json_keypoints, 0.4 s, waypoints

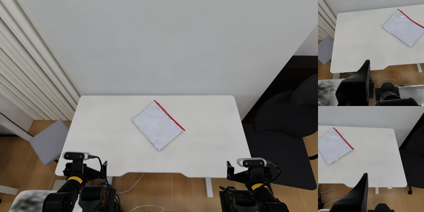R 114 -302 388, 77 -3 -64, 3 -100 7, 100. L 102 305 398, 69 1 -72, -3 -100 -4, 100. Camera -83 10 1103, 55 4 -83, 3 -100 -3
{"right": {"points": [21.4, -299.0, 464.2, 112.1, -242.3, 383.4, 115.4, -361.7, 392.0]}, "left": {"points": [19.1, 303.7, 485.1, 100.4, 245.3, 395.9, 103.8, 364.9, 401.0]}}

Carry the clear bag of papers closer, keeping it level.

{"right": {"points": [134.4, -276.2, 504.7, 219.9, -204.7, 430.0, 209.5, -321.0, 402.9]}, "left": {"points": [161.6, 294.3, 570.7, 212.4, 219.7, 471.5, 245.9, 334.7, 474.6]}}
